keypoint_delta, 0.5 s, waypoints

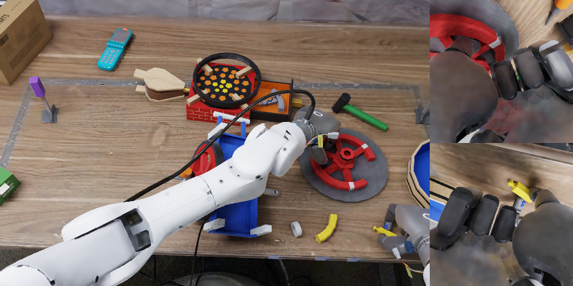R 367 838 345, -11 98 16, -61 6 -79, 10, tips -47 -151 235, -45 -168 234, -21 -141 139, -5 -146 136, 10 -155 126. L 271 829 535, 19 98 1, 32 -7 95, 10, tips -41 153 223, -43 172 223, -19 147 133, 3 148 132, 18 156 121. Camera 848, 1 83 56, 100 -1 0

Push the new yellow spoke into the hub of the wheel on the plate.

R499472527495501491508500507i500500500m500500500 L500500500497501490504499510t500500500i500500500m500500500
